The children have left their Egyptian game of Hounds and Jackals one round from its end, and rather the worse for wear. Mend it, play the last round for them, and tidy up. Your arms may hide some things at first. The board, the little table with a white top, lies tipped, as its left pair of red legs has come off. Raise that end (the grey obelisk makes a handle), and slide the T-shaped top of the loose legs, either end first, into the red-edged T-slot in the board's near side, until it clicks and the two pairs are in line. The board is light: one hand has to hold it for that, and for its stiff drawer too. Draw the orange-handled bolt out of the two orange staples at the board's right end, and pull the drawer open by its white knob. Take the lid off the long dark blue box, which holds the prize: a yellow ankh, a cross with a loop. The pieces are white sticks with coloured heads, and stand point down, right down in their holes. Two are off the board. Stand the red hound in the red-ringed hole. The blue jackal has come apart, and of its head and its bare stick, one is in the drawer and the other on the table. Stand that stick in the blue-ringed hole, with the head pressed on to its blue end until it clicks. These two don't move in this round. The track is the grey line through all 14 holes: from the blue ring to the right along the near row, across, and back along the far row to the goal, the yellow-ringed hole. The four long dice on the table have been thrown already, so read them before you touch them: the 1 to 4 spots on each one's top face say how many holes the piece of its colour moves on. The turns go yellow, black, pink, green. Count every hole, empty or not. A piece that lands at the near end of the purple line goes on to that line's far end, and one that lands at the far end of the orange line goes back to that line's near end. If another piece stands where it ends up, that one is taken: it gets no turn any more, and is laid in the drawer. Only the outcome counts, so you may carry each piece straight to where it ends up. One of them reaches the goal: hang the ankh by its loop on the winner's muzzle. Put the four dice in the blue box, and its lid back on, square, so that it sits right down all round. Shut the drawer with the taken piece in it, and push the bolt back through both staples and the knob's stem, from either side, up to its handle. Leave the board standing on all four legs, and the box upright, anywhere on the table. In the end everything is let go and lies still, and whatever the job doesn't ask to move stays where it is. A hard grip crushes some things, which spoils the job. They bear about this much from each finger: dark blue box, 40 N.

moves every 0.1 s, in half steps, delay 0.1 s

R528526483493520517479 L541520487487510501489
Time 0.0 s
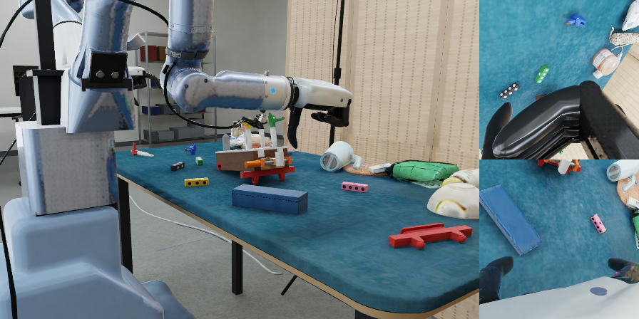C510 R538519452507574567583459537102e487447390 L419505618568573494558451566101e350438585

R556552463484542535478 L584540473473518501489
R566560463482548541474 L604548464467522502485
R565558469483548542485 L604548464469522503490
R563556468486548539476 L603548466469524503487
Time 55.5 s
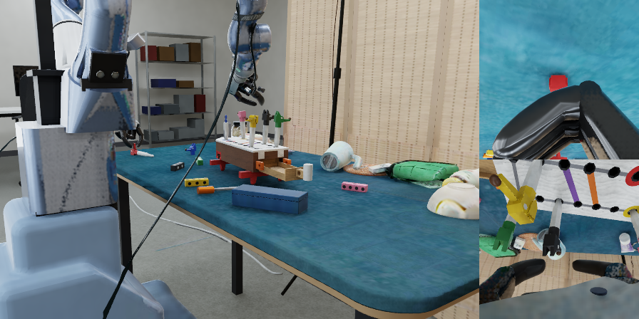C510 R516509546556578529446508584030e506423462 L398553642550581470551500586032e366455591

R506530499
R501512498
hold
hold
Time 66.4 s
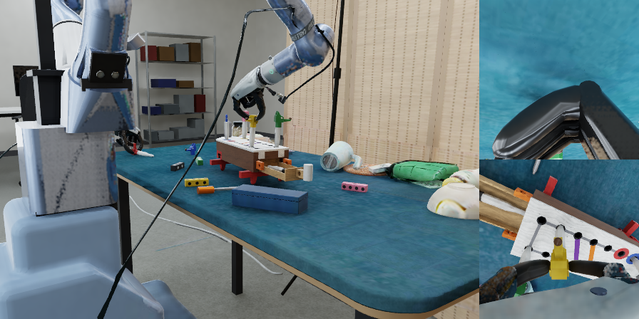C510 R510519532510597523420494559019e507438464 L399560642549582470552500586019e366462589

R499500502500500500485
R500500500500500500485
hold
hold
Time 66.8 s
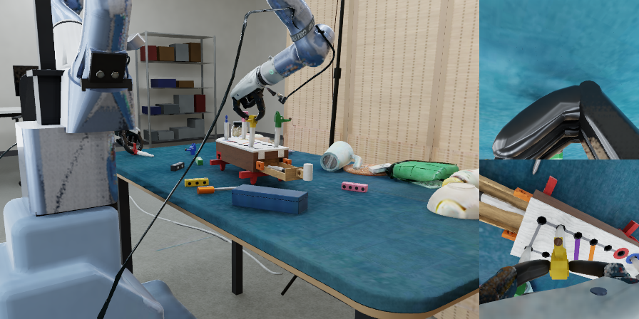C510 R510519532510597523420494559019e507438464 L399560642549582470552500586019e366462589

hold
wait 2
R493500503497500493490
R489500505495500487490
R492490502496500492490
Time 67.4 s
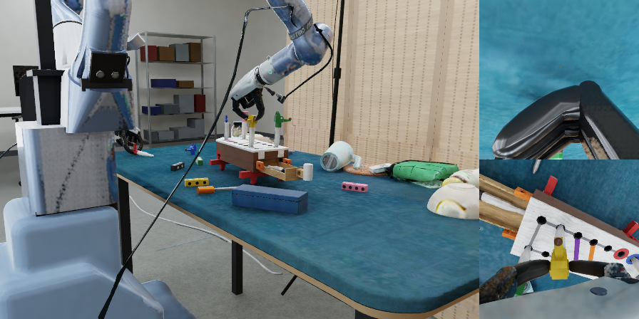C510 R509519533513597522419497559019e507436464 L399560642549582470552500586019e366462589

R498482499
R501470498
R500460500
R500450500
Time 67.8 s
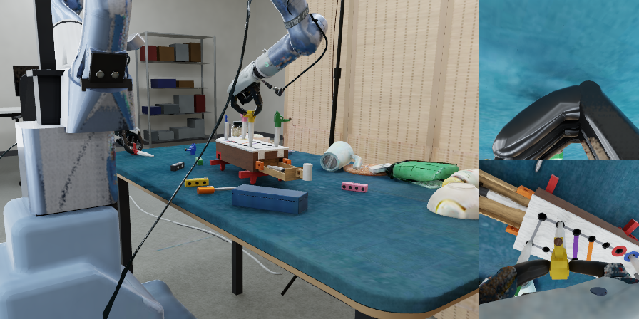C510 R508515533515597521420500559019e506429465 L399560642549582470552500586019e366462589

R501446498
R522468525500528500490
R542492553501556498490
R543504561498564499490
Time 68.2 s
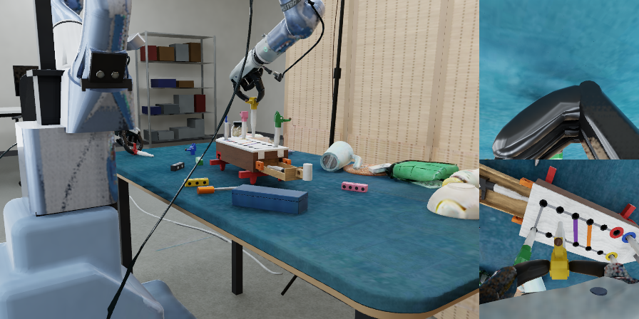C510 R512507537518596520428500569019e504421464 L399560642549582470552500586019e366462589

R538506555499560502490
R521518533499536502490
R503532509498514503490
R497524501
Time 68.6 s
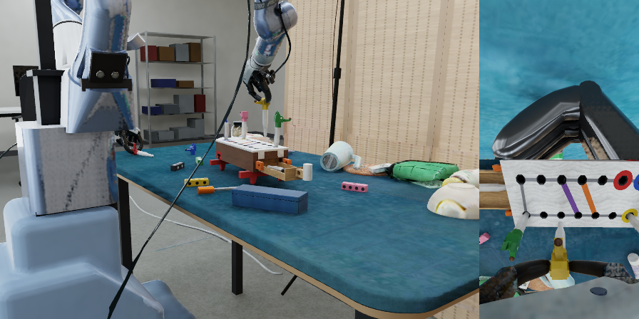C510 R518509546524596513454499589019e503418465 L399560642549582470552500586019e366462589

R500510500
hold
hold
hold
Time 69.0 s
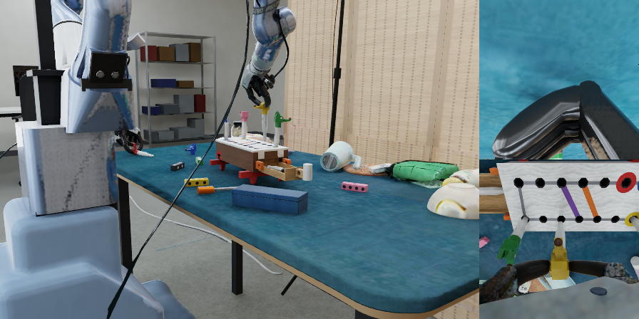C510 R518511546524596512455500589019e503419465 L399560642549582470552500586019e366462589

hold
R497504501497500501490
R495506504493500500490
R497510505
R500514500
R502512497
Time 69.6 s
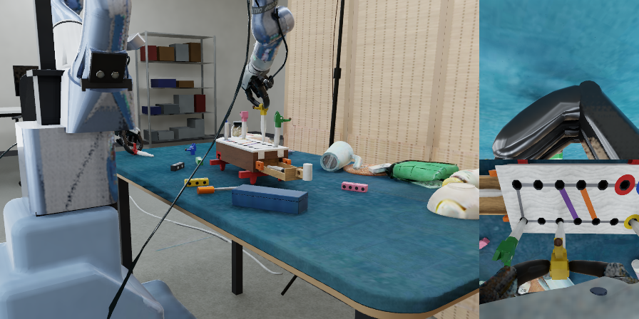C510 R517512547523597510455502589019e502419467 L399560642549582470552500586019e366462589

R501512498
R501512498
R499510497
hold
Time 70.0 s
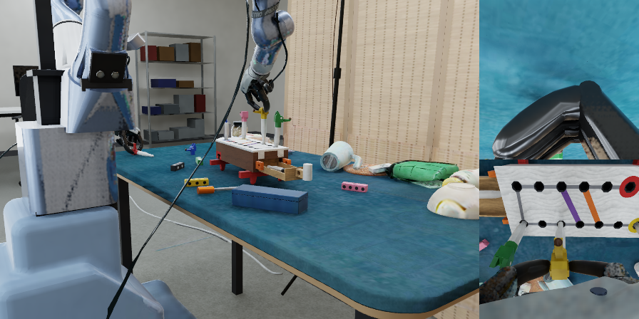C510 R518515547524597509455502589019e503421467 L399560642549582470552500586019e366462589

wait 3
R500510500
R500518500
R500522500
R500520500
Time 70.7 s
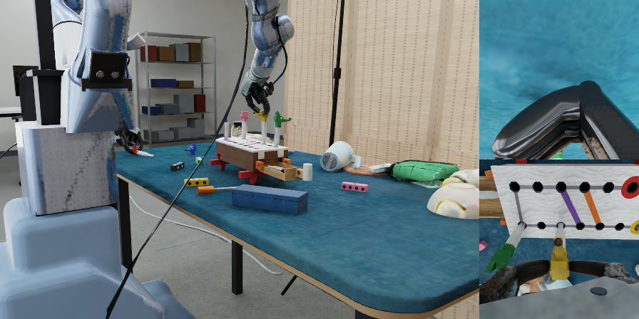C510 R518517547524597509455503589019e503423467 L399560642549582470552500586019e366462589

R500512500501500498521
R500504500503500499521
R500498500502500501517
R500498500500500500505
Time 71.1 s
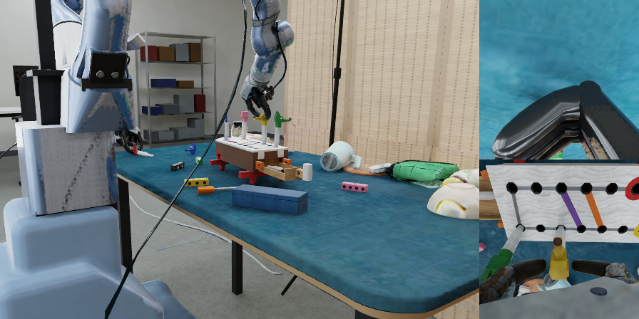C510 R518519546524597510455502589029e504425467 L399560642549582470552500586019e366462589

hold
hold
hold
hold
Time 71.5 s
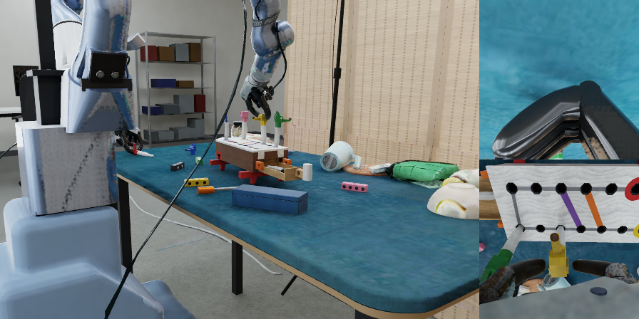C510 R518519546524597510455502589030e504424467 L399560642549582470552500586019e366461589

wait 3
R495466497499500502500 L503468495501502498490
R490430493 L506438492504504498490
R512420472495512518500 L534424472519518496490
R536434444485524536500 L559428448532530493490
R557480430488528535500 L574434427534536489490
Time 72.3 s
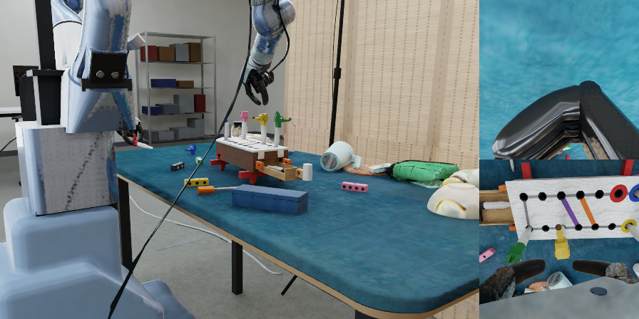C510 R517508542511599504461500592030e502416464 L402549637546584473559493580019e365453591

R559516434496526531500 L568434428536536490490
R533546452496516519500 L568436425536536490490
R512548482 L567436427536538490490
R494528501 L568436425536538490490
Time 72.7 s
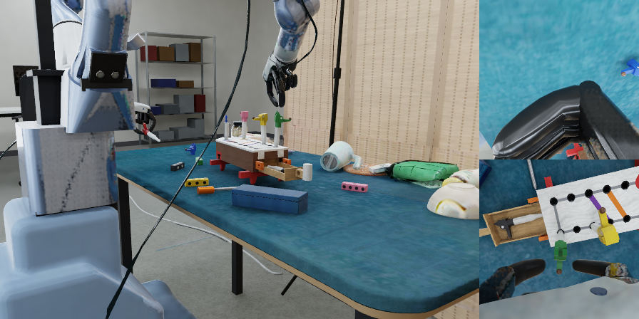C510 R526511532495600500475499597030e504416460 L416537622545588484577471557019e364451591

R497510501 L569436424536538490490
L572436423534538489490
L569436424536538490490
L572442423536538493490
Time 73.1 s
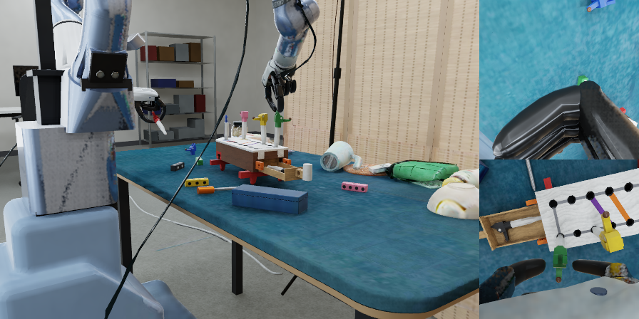C510 R526513532494600500475499597030e505419460 L430525606547588495586456524019e367450593

L574450420535538495490
L578462418536536498490
L579470416538532501490
L582478415538532501490
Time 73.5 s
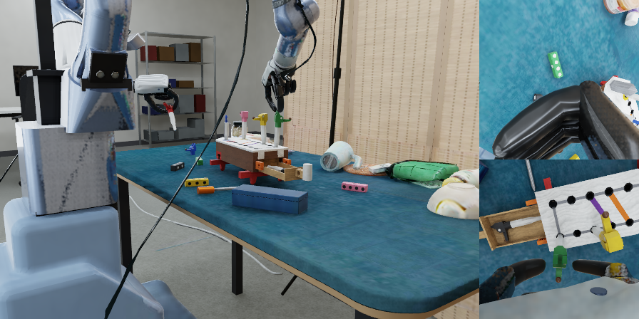C510 R526513532494600500475499597030e505419460 L445516590548587508587452489019e374448595

L585478415538532501490
L583480414537532503490
L584480412537532503490
L584482419538528504490
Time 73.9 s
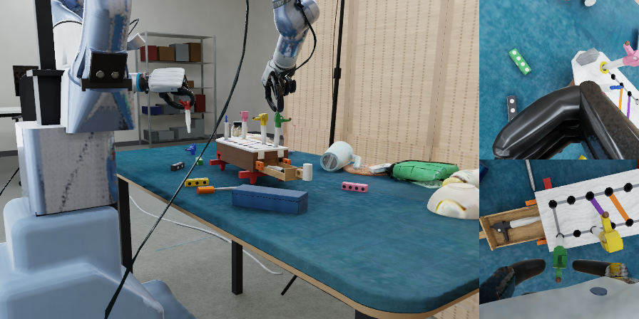C510 R526513532494600500475498597030e505419460 L461512573550584522582462457019e386446596

L583482421538524504490
L582484444539506507490
L581488466540488508490
L580496489539468510490
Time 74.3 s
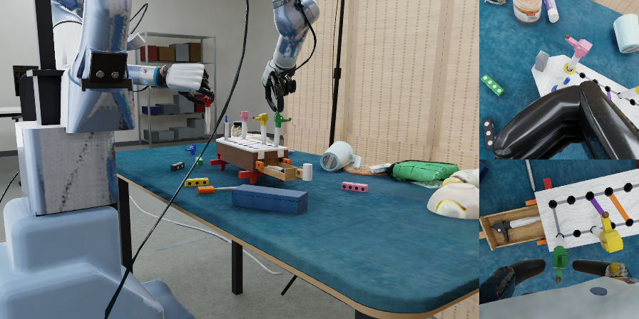C510 R526513532494600500475498597030e505419460 L478508562550575543578482441019e400445594

L579500501538456509490
L554518503522466507490
L530532499509480504490
L512520503506490502490
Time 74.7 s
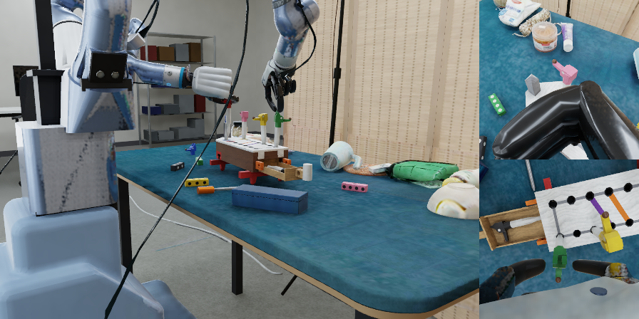C510 R526513532494600500475498597030e505419460 L492509561533564569591499458019e417457586

L505504496
L503496499
hold
hold
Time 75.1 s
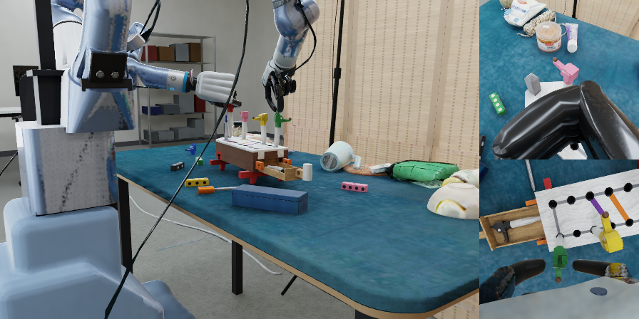C510 R526513532494600500475498597030e505419460 L492511562531563571592500461019e419460584

L503500502
L504504505498500499490
L504506505
L503508507496500499490
L501512506
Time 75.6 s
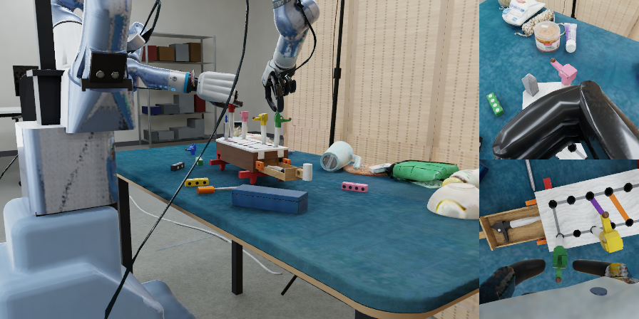C510 R526513532494600500475498597030e505419460 L493512562531564570592498461019e419460584

L499514504
L497510501
L498512499
L500514500
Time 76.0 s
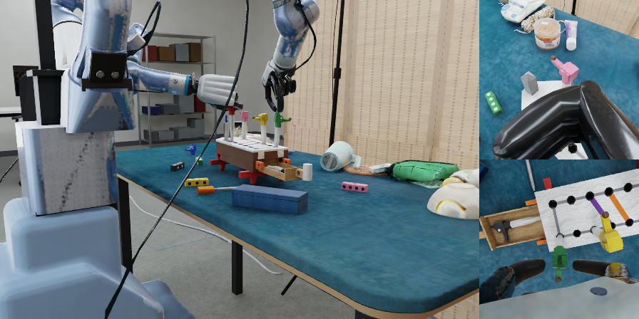C510 R526513532494600500475498597030e505419460 L494514563531564570592498461019e418460584

L498512499
L497510501
L496510499
L496510499
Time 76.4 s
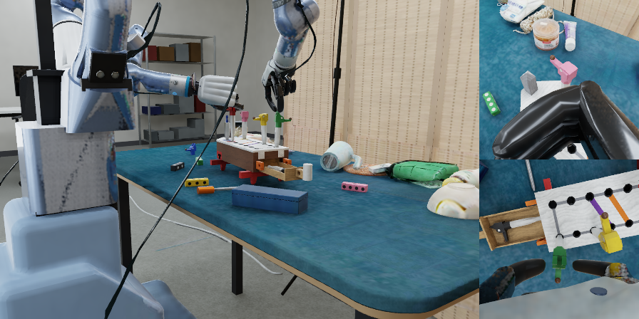C510 R526513532494600500475498597030e505419460 L494514563532564570592497461019e418461584

L496510499
L496510499
L496508499
L496508499
L496510499
L496510499
L496508499
L496508499
L496508499
L497508501
L496502499
L496494499
L500482500
L502474501
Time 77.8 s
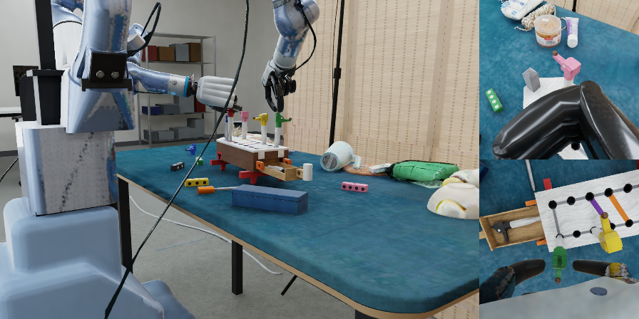C510 R526513532494600500475498597030e505419460 L493515563530565569592499461019e418461584

L503482502
L503494502
L504496501
L503496499
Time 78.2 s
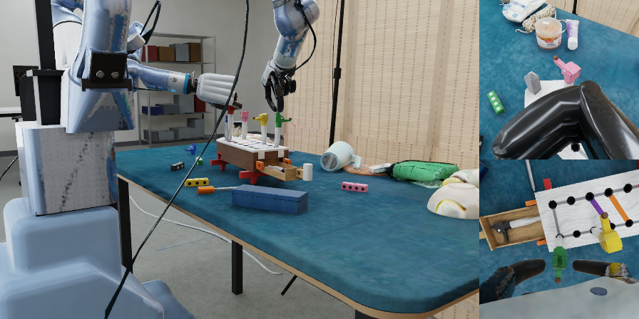C510 R526513532494600500475498597030e505419460 L493513563530565570592499461019e418459585

L503494499
L503494499
L503494499
L503494499
L502494501
L502496501
hold
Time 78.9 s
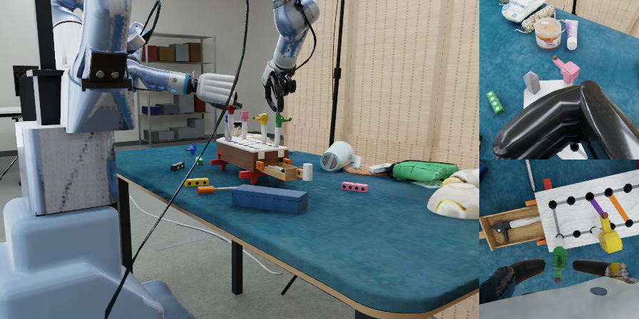C510 R526513532494600500475498597030e505419460 L493513563531565570592498461019e418460585

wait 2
L503498499
L503504499
L500510500
L498516499
L498518499
L498512499
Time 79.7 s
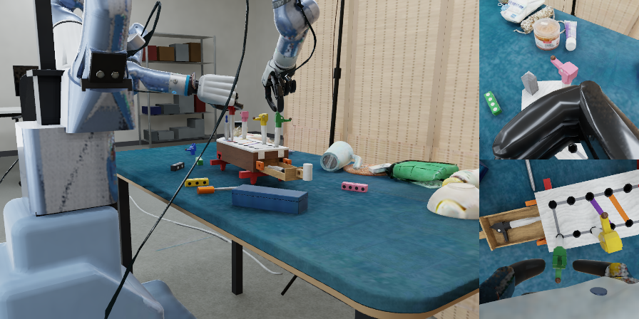C510 R526513532494600500475498597030e505419460 L494514563531564570592498461019e418460584

L498506499
L498506499
L497506498
L497506498
L498506499
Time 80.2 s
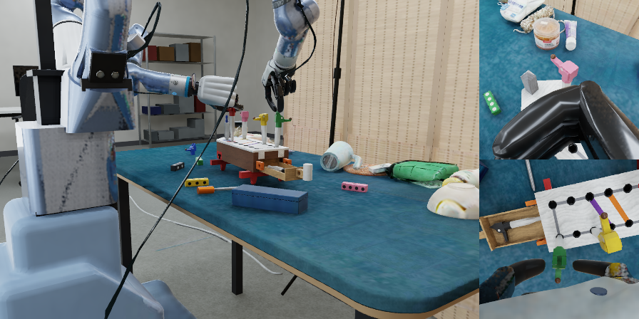C510 R526513532494600500475498597030e505419460 L494514563531564570592498461019e418461584

hold
hold
hold
L500508500
L500516500501500498490
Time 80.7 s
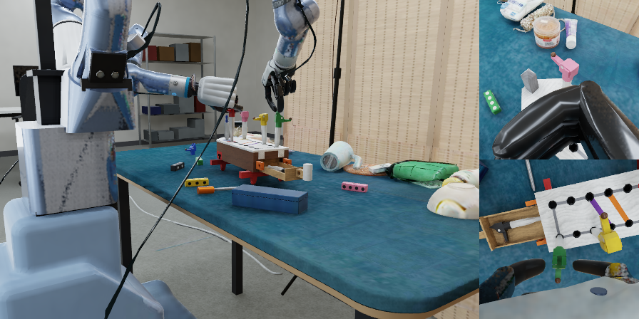C510 R526513532494600500475498597030e505419460 L494515563531564570592498461019e418461584

L498520499
L498522499
L500512500500500500515
L500504500500500500515
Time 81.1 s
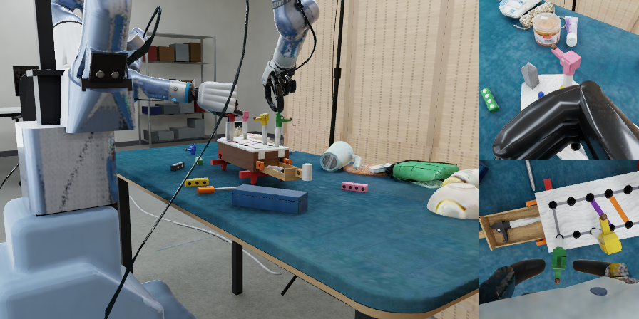C510 R526513532494600500475498597030e505419460 L493519563532564570592498461019e418464583

L500500500500500500513
L500500500500502500505
hold
hold
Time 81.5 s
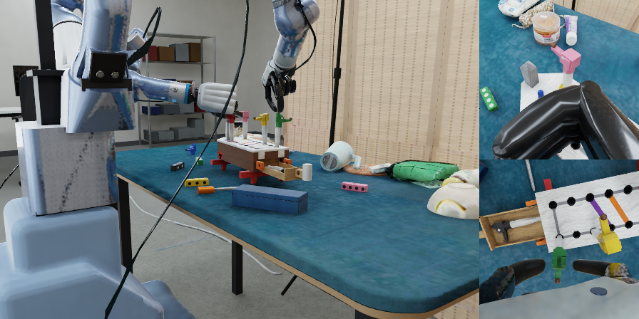C510 R526513532494600500475498597030e505419460 L493519563532564570592498460023e418464583

hold
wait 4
R502512501 L498464496
R503522502502502501500 L496430492
R502530501 L501440496
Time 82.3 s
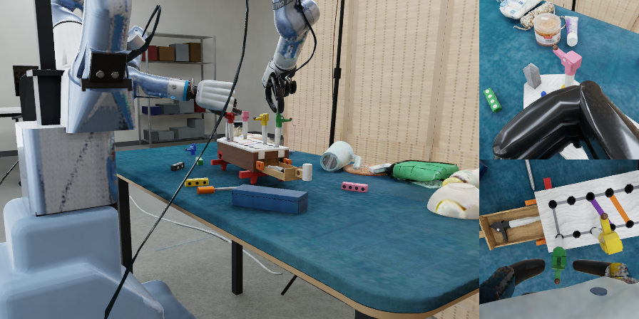C510 R526514532494600500475498597030e505420460 L493515562532564570592498460024e418462584

R502530501 L500472500
R500518500 L499492502
R500506500 L503494499
R499498502500502500467 L503496499
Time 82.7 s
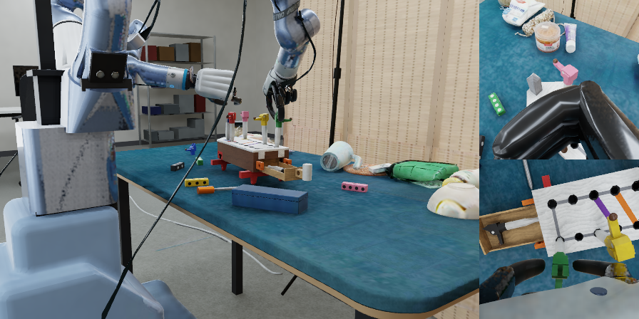C510 R526519532493600501476498597030e507424461 L492509562532564570592498460024e418458585

R500500500500502500467
R500500500500500500489
R500498500500500500489
R500498500500500500489
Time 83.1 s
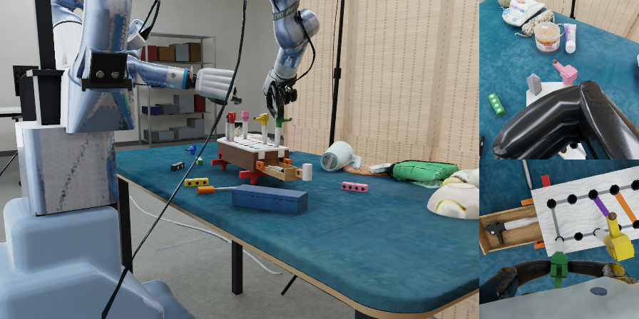C510 R526519532494600501476498597015e507424460 L493509562532564570592498460024e418458585

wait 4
R497500501501500496490 L479508539478484493500
R494500501500500493490 L460518577454470486500
R492500502500502493490 L447522602448464484505
R492500502498500492490 L449518600449464482505
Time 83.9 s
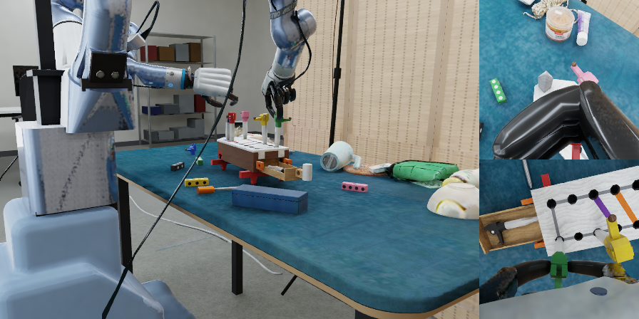C510 R526519532497600501476499597015e506423460 L488511571528577558595484475024e410459589

R494490501 L448520598448464484505
R497482501 L449520596450466485500
R500470500 L448520598450466485505
R500462500 L448520598450466485500
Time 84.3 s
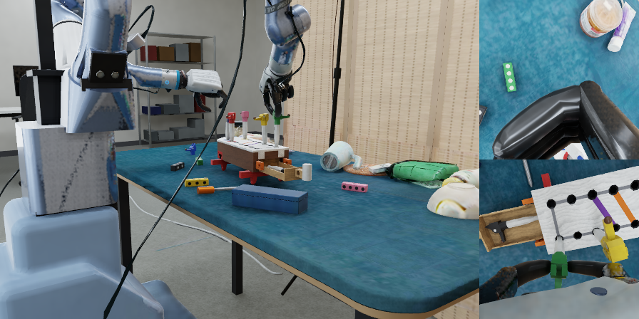C510 R525516532499600500476500597015e505419460 L478515590528591531594468509026e393456594

R500452500 L445522598450464485505
R501448498 L445524598449464487500
R456462501497492501490 L445524598449466487505
R407478505494484501490 L445522598449466487500
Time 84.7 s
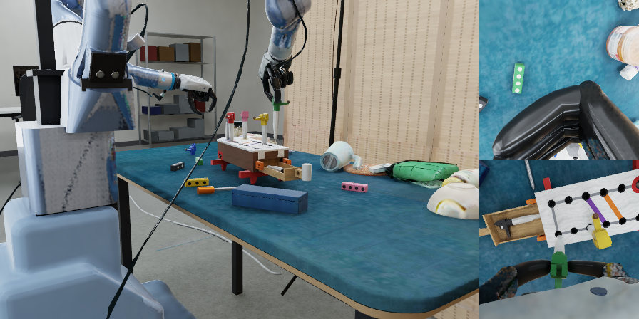C510 R523507532499600500476500597015e502412459 L468519609535594501583468545028e379449595

R390492519493480503490 L444524597449466487505
R403496536496480502490 L444524597447466486500
R436508563504480498490 L445526591449464487500
R454522582509480494490 L446526587452464489500
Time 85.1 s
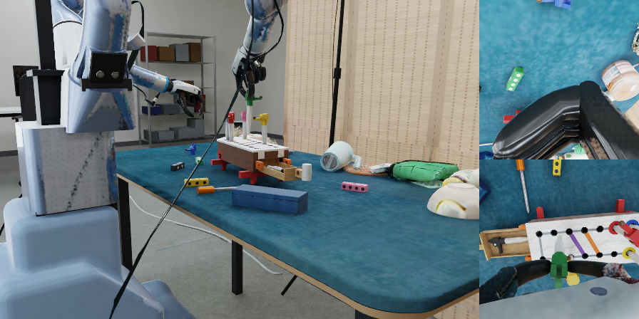C510 R505505538498600497463502593015e499408462 L458523629549584476565482574029e371443594

R479532556506488495490 L460532562462456489500
R488536521501494498490 L468538546474448492500
R500524500 L487548515482442495500
R500510500 L494550505491436499500
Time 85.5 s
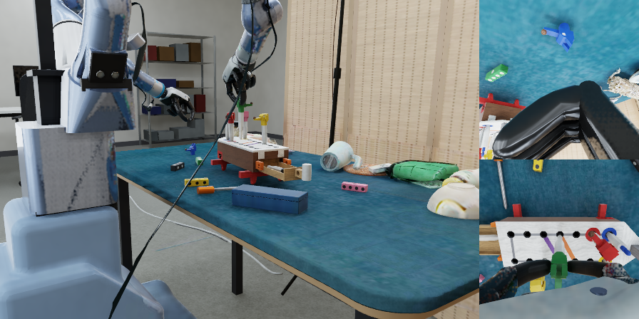C510 R501510547500600500457500590015e499414469 L450529642564573477536498593029e373445594

L499552494493432500500
L496552495493432500500
L498548499493432500500
L498550499494434501500
